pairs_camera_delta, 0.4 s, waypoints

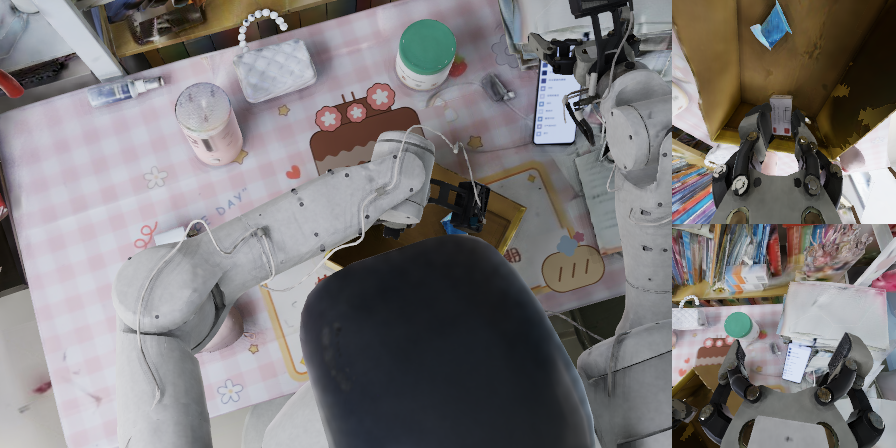R 328 -277 1142, -22 -69 69, 97 -25 5, 120. L 96 -16 1245, 9 17 98, -22 96 -15, 24. Camera 1337, 0 -16 -99

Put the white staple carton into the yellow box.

R: position x=+0 y=+0 z=+0 rotation rx=+0.0 ry=-0.1 rz=+0.0 | L: position x=-2 y=+17 z=+78 rotation rx=-1.0 ry=-0.5 rz=-0.4 grip=-24
